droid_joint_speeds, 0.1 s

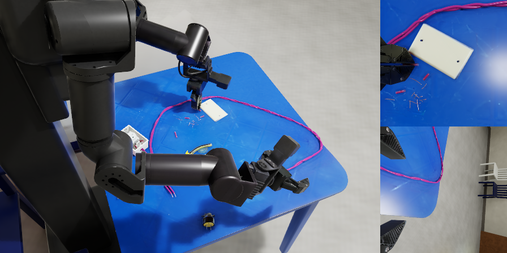R joints 5 -8 -17 -90 8 21 36, 484 -341 159, 79 22 -58, 26 -97 -1, 103. L joints -24 9 -45 -72 -8 77 -27, 352 126 19, 0 0 -100, -71 -71 0, 3. Camera -17 -745 1040, 23 59 -77, 93 -36 0

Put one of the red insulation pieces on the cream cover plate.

[0.00, 0.00, 0.00, 0.00, 0.00, 0.00, 0.00, 0.00, -0.16, -0.06, 0.07, 0.10, 0.01, 0.11, -0.04, 1.00]
